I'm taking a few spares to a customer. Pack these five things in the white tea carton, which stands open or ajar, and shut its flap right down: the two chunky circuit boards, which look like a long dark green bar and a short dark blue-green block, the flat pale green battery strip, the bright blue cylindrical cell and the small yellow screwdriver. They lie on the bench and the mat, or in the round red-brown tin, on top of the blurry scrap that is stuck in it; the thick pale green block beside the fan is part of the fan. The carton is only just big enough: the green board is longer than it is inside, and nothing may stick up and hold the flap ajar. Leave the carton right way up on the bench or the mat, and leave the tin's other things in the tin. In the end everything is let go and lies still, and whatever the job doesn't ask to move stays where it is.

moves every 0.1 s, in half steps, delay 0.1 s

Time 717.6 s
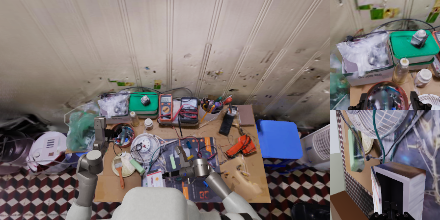C564 R491802294425566492566575505002e588742237 L431755353510556582599498489071e406747226

R454446497504496488500e497502541
R453456496506494485500
R445460494505494487500
R441466492503494490500
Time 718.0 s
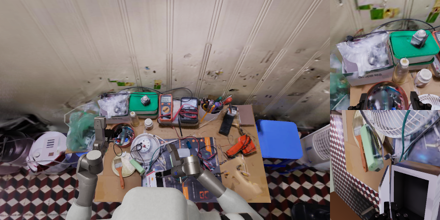C564 R483793293433574492573567508002e584744243 L431755353510556582599498489071e406747226

R443474493503494490500e462512543
R453484496504496493500e473506540
R465490498503496495500
R483496498
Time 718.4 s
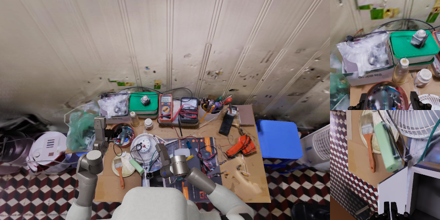C564 R473790292439578491578562511002e577747250 L431755353510556582599498489071e406747226

R491496500
hold
hold
hold
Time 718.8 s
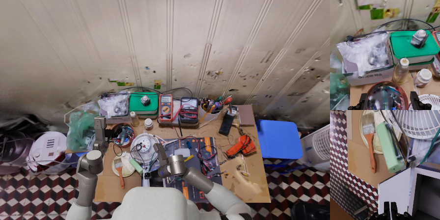C564 R472789292439579491578561511002e576747252 L431755353510556582599498489071e406747226

R518498505501500498500
R537498510505500496500
R576510541520500474536
R601520561534498457536e541472539
R592518566534498459524e541470543
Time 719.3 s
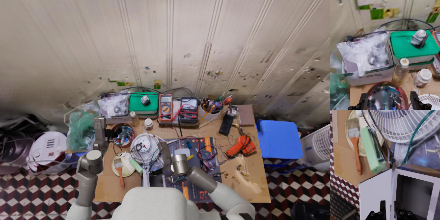C564 R482791297450587498585550516023e580745253 L431755353510556582599498489071e406747226

R584518559529498465506
R587522558534502461500
R594526562540506453500
R567522541529504465500e511490514
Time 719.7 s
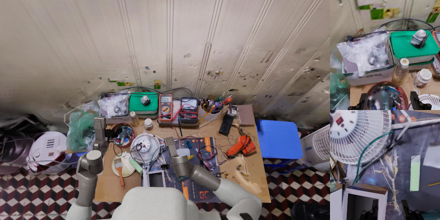C564 R502796310478595522596517523037e586741258 L431755353510556582599498489071e406747226

R543516526518502478500e511488517
R525508517509500487500
R509502505
R503498504e498502495
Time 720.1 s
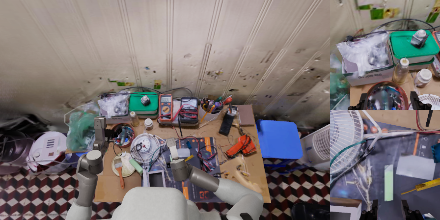C564 R509799315492594533597500523037e587739261 L431755353510556582599498489071e406747226

R504500502e497506487
Re497506487
hold
hold
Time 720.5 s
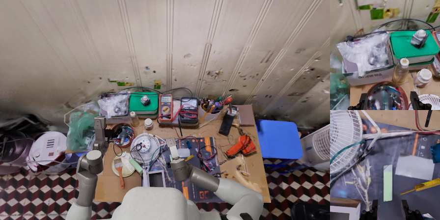C564 R510799315492594533597500523037e587739261 L431755353510556582599498489071e406747226

Re497506492
Re497506489
Re495506488
R500514504
R499528506
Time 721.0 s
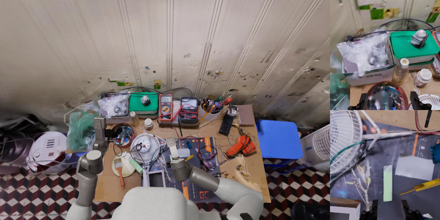C564 R510799316492594533597500523037e587739262 L431755353510556582599498489071e406747226

R499554511
R496572516
R497578514
R495570513
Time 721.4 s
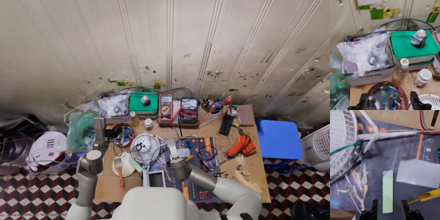C564 R510808318492594533597500523037e586739262 L431755353510556582599498489071e406747226

R496550512
R498534508
R496518507
R496510503
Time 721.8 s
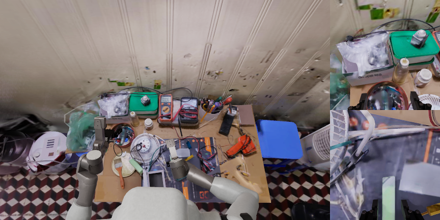C564 R509820320493594533597500523037e583741263 L431755353510556582599498489071e406747226

R496502503502500501475
R497500501502500501475
R497500501500500500484
R498500499499500502493
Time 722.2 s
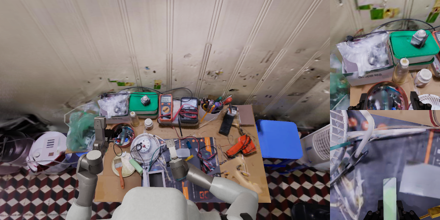C564 R509821321493594534597499523021e583741263 L431755353510556582599498489071e406747226

R498500499499500502493e497504492
R498500499500500500493e497504492
hold
hold
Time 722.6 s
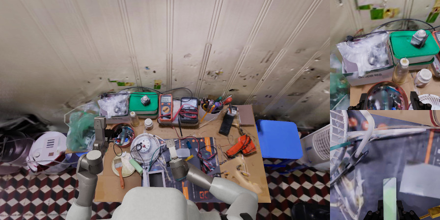C564 R509821321493594533597500523021e583741262 L431755353510556582599498489071e406747226

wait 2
R500484500
R500468500
R491450491499500502490
R485444481497500501490
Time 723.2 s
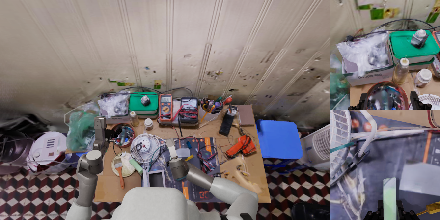C564 R509818320493594533597499523021e583741262 L431755353510556582599498489071e406747226

R466436453491500500490
R448432430488500498490
R428444413484500501490
R453452417488498489490e443332734
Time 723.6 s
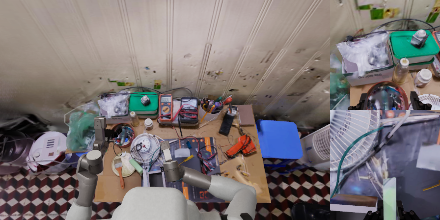C564 R499806307490597524598505521021e580737271 L431755353510556582599498489071e406747226

R460472416489498486490e408368671
R455488418491496486490e390420603
R460498448495494493490
R472502467495496497490
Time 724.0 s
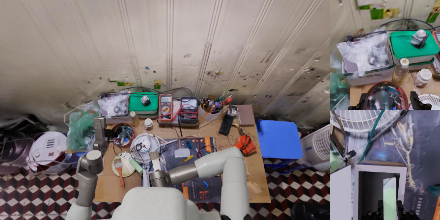C564 R489802290496599514598501520020e567718299 L431755353510556582599498489071e406747226

R489504486
R495502493e490492506
Re494490508
hold
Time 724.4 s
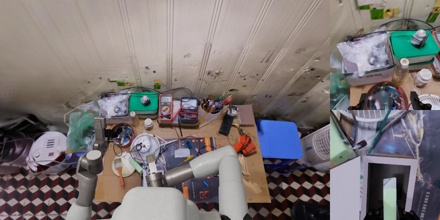C564 R486803286497599511598500521020e562718300 L431755353510556582599498489071e406747226

hold
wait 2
R502512501
R502524501
R504538497
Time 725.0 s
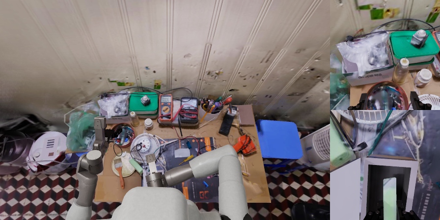C564 R486804287497599512598500521020e561717300 L431755353510556582599498489071e406747226

R502546496e485504499
R502542496e484502501
R504532502
R502518501
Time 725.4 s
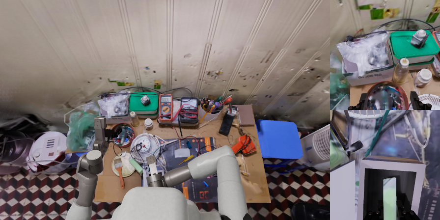C564 R486812287497599512598500521020e560718300 L431755353510556582599498489071e406747226

R502510496
R499506497500500500514
R501506498501500498507
hold
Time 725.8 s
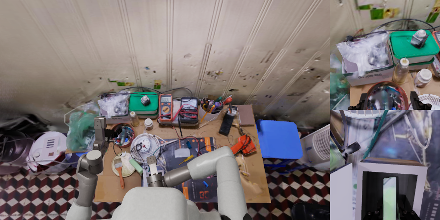C564 R487814287498599512598500521026e559719300 L431755353510556582599498489071e406747226

hold
hold
hold
R501482498
R500466500
